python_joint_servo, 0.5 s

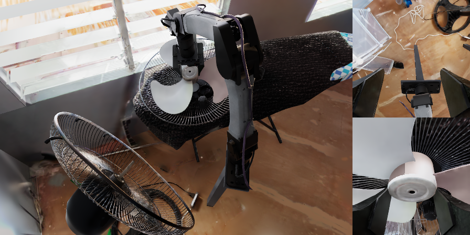R joints -51 114 91 -60 14 29, 219 -617 77, -11 -24 -96, -98 -15 15, 65. L joints 11 86 110 -88 6 11, 276 356 305, 44 -1 -90, -1 -100 0, 87. Camera 157 12 756, 10 -51 -85, -98 -18 0
right.servo_j([-0.887, 1.996, 1.585, -1.042, 0.238, 0.499])
right.gripper.move(0.065)
left.servo_j([0.196, 1.508, 1.918, -1.530, 0.097, 0.187])
left.gripper.move(0.087)

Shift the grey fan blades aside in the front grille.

right.servo_j([-0.827, 2.047, 1.713, -1.096, 0.193, 0.192])
right.gripper.move(0.048)
